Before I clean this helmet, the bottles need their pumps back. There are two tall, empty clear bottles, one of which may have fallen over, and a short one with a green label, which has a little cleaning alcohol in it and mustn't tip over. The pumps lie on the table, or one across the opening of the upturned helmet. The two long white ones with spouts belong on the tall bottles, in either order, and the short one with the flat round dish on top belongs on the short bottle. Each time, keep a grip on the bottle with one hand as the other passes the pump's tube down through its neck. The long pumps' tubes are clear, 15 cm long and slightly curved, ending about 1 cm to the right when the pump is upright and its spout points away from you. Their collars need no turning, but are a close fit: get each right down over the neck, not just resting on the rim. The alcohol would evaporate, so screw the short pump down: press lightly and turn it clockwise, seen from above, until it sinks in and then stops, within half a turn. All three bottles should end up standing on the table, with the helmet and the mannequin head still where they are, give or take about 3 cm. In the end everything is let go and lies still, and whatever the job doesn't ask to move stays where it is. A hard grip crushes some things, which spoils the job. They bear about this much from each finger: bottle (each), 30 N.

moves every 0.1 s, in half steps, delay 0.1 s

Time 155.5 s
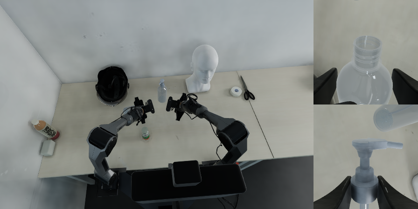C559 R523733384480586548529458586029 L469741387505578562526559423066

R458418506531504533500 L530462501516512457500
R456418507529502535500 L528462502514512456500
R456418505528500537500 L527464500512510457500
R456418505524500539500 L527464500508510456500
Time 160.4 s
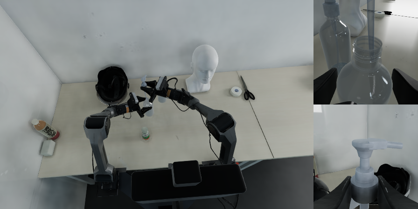C559 R474688392406500535535501594029 L480733392586531540542501409066

R511590503
R509582502
R507578502
R504568501
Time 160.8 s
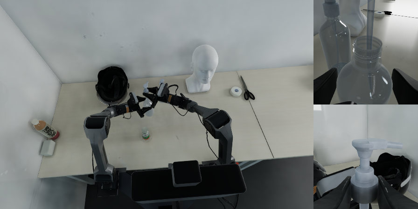C559 R476702392406501535535502594029 L480733392586531540542501409066

R504560501
R504542501
R504536501
R504532499
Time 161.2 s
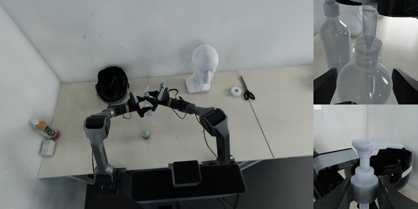C559 R476710392406500535535501594029 L480733392586531540542501409066

R504532499
R502532499
R502528499
R504526499
